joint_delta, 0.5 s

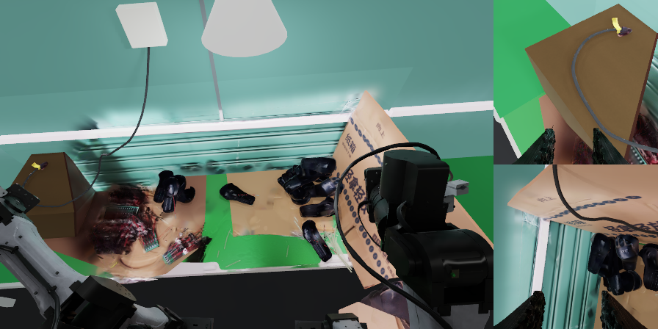R joints 5 70 114 -79 22 83, 258 -270 449, 78 -31 -54, -60 -16 -78, 39. L joints 57 93 105 -48 1 -2, 250 612 351, 45 67 -59, 84 -54 3, 28. Camera -17 -23 865, 60 6 -80, 3 -100 -5

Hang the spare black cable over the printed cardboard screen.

R501491487496506503501 L500500500500500500501
